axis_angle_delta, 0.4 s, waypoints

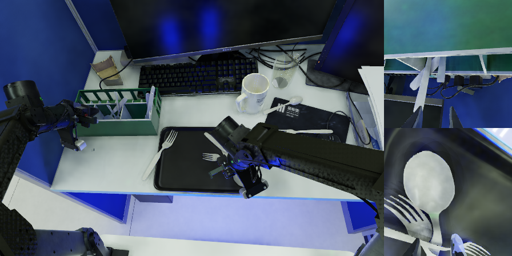R 265 -35 40, 22 13 -97, -51 86 0, 24. L 369 367 161, 65 -29 -70, 31 95 -11, 23. Camera -2 3 723, 49 11 -87, 7 -99 -9

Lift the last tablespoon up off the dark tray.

right position: 0.4 0.3 -2.1; rotation: 0.65 -0.52 -0.55 0.2; gripper: 2.0
left position: 0.0 0.0 0.0; gripper: 2.4
